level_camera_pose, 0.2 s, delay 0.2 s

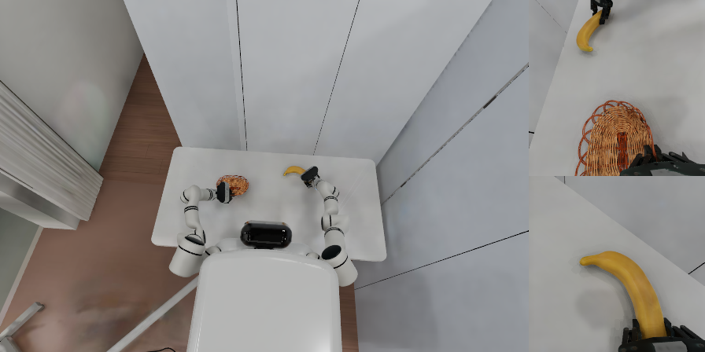R 278 1443 736, -12 79 60, 78 -30 55, 35. L -152 1427 623, 50 80 35, 2 39 -92, 4. Camera 1468, 1 89 46, 100 -2 0
R569861434488579560578470555035 L462857406550580535502539408004

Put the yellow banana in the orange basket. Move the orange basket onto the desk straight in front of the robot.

R569860434488579560579470554024 L462856406550579535502539408000
